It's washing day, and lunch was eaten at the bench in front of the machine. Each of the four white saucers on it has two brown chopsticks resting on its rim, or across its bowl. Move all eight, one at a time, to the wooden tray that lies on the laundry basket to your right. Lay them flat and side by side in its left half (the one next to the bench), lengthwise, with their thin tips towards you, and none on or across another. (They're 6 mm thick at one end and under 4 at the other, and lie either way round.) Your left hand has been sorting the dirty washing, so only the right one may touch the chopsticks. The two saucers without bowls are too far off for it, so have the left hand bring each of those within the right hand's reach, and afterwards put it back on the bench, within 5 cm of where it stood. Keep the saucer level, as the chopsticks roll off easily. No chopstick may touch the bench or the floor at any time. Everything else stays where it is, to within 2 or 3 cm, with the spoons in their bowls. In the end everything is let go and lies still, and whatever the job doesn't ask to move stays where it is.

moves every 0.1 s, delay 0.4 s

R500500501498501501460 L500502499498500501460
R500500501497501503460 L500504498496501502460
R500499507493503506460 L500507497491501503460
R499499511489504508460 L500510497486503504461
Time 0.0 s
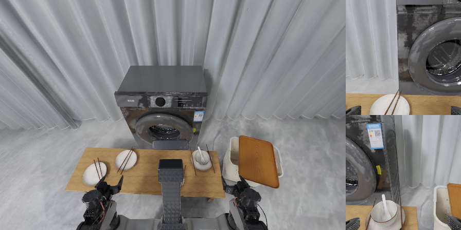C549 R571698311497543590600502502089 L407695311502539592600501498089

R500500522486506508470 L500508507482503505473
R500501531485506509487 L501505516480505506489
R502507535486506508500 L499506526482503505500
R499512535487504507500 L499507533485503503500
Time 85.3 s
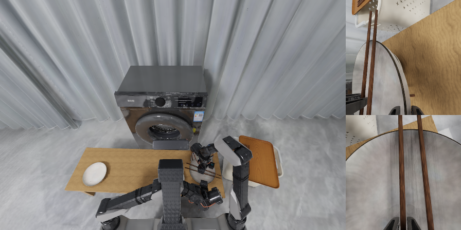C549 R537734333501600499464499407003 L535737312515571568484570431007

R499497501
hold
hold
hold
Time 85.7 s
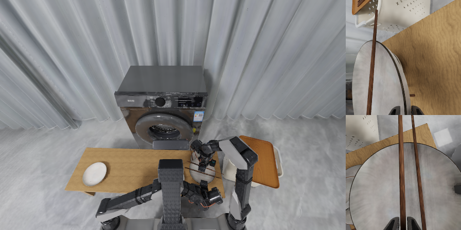C549 R537725334500600499463500407003 L535737312515571568484570431007

R503499501500502500497
R507499502500504500497
R516498505500508501497
R524498507499511501497
R532498508499514500497
R536499509499514500497
R538499509499514500497
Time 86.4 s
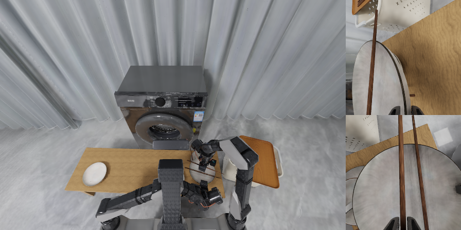C549 R539724335500600499459500409003 L535737312515571568484570431007

R538499509499515500497
R538500508499515501497
R538500509499515501497
R539499510499515500497
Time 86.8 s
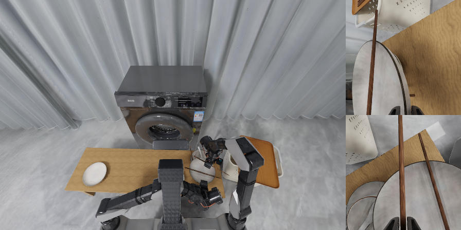C549 R551724338499600498444498418003 L535737312515571568484570431007

R538500510499515500497
R538501510499515500497
R538502509498515501497
R538501510498515501497
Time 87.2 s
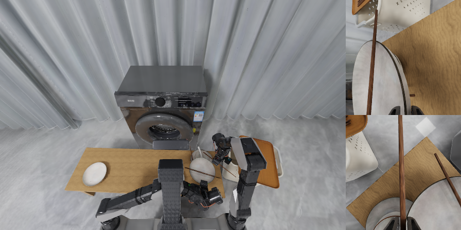C549 R566724341496600497429495430003 L535737312515571568484570431007

R538502510498514501497
R537502510499514501497
R538503509499515501497
R537505508498515501497
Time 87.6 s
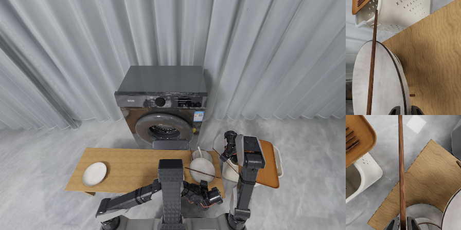C549 R580723345494600497417493445003 L535737312515571568484570431007

R537507508498514501497
R535512508499514501497
R535516508499515502497
R534520507499515502497
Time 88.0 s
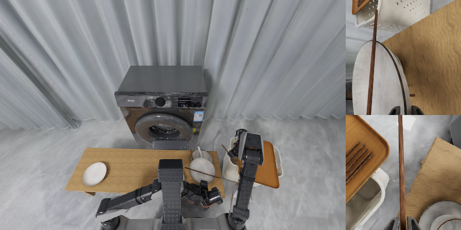C549 R593723349492600497408491462003 L535737312515571568484570431007

R534521507498515502497
R533521507499514502497
R533522507499514502497
R533522506499514502497
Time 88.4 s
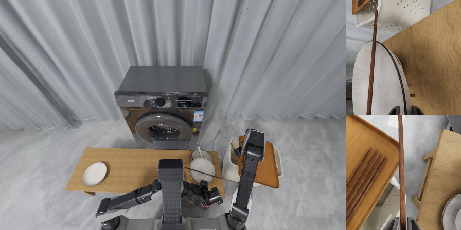C549 R606728352490599498403489480003 L535736312515571568484570431007

R533522506499514502497
R533522506499514502497
R533522506499514502497
R531522505499514502497
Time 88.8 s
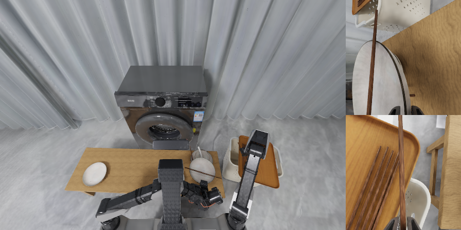C549 R618735356487599501401487499003 L535736312515571568484570431007

R527520504499512502497
R520516502500509502497
R515515501500507501497
R512514500500506501497
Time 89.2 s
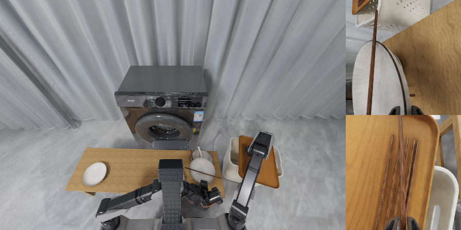C549 R631742359486599503403485518003 L535736312515571568484570431007

R510512501500505501497
R508510500500504501497
R505509500500503501497
R503509499
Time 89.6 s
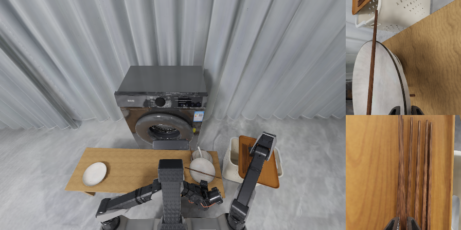C549 R636747360485599505405484527003 L535736312515571568484570431007

R503509499
R503508499
R502508500
R501507500
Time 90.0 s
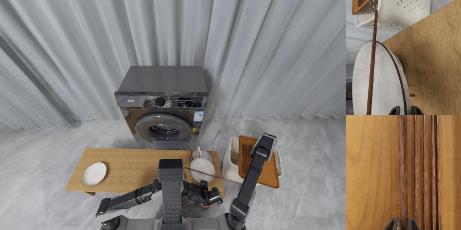C549 R638750360484599505406483531003 L535736312515571568484570431007

R501505500500501500514
R501503500500501500506
R500502499
R500502499
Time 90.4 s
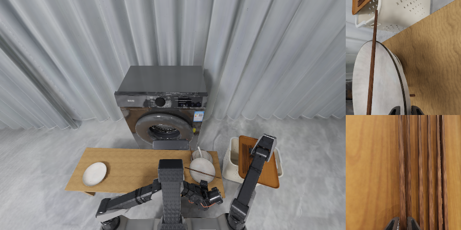C549 R639752360484599505406483531003 L535736312515571568484570431007

hold
hold
hold
hold
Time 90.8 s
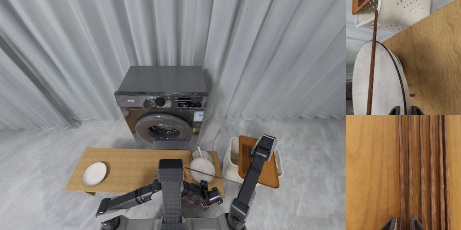C549 R639753360484599505407484532008 L535736312515571568484570431007

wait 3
R499498500
R499495500
R494489498500499500510
R490484497500499500510
R483477496500495500505
R477474496500491500500
R472473495500487501500
R471473493500484501500
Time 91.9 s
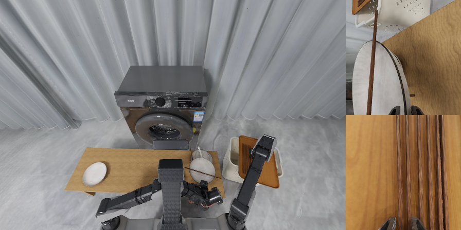C549 R637751359483599504407483533017 L535736312515571568484570431007

R470473492499485501500
R469473492499485501500
R469473492499484500500
R470474491499484500500
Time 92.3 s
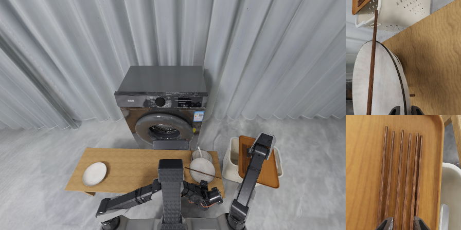C549 R628743356481598501403481516017 L535736312515571568484570431007

R469474492499484501500
R470474492499485501500
R469477491499485500500
R468480490499484500500
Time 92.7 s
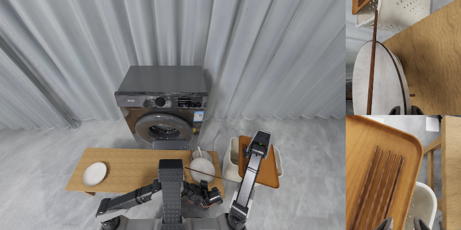C549 R617734353481598495402480496017 L535736312515571568484570431007

R465486489499484500500
R464491489499484500500
R463494489499483500500
R464495490499483500500
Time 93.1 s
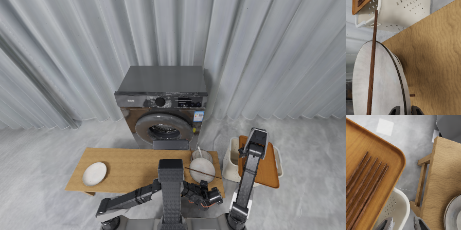C549 R605727349481598488405479476017 L535736312515571568484570431007

R463496489499483501500
R463497489499483501500
R464497489499484500500
R464497489499484500500
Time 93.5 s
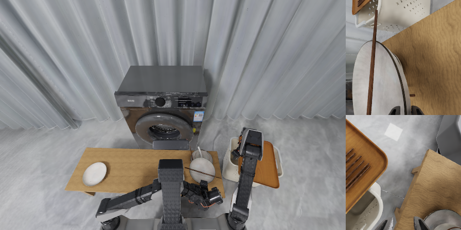C549 R591725344484597481413477457017 L535736312515571568484570431007

R463497489499483500500
R463497489499483500500
R463498489499483500500
R464498488499483500500
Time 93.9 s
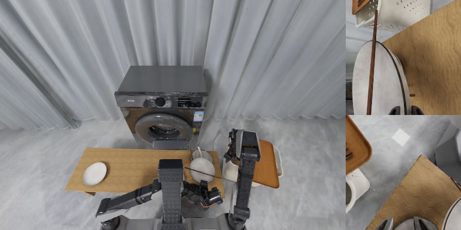C549 R577725340489596476424476440017 L535736312515571568484570431007

R464498488499483500500
R464498488499484500500
R477498492500490500500
R480499493499490500500
